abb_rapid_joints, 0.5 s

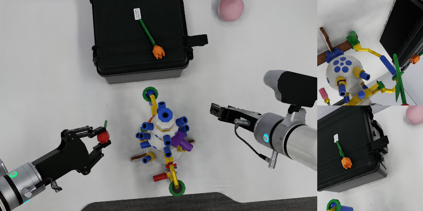R joints 18 90 -124 -114 35 61 66, 359 -115 199, 46 37 -80, -6 -89 -45, 36. L joints 9 -91 110 89 -121 -45 -43, 308 133 226, 52 -77 -37, 80 28 54, 23. Camera 160 27 977, 27 -1 -96, -5 -100 0
T_ROB_R: MoveAbsJ [17.7,89.7,-123.6,-114.4,35.2,60.7,66.4], vmax, fine, tool0;
T_ROB_R: g_MoveTo 35.9;
T_ROB_L: MoveAbsJ [9.5,-90.9,110.3,89.0,-121.2,-45.2,-42.7], vmax, fine, tool0;
T_ROB_L: g_MoveTo 23.3;

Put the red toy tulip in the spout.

T_ROB_R: MoveAbsJ [44.5,96.5,-127.1,-90.7,38.9,63.4,48.7], vmax, fine, tool0;
T_ROB_R: g_MoveTo 36.4;
T_ROB_L: MoveAbsJ [28.1,-107.2,108.2,77.7,-134.6,-62.8,-32.4], vmax, fine, tool0;
T_ROB_L: g_MoveTo 0.0;
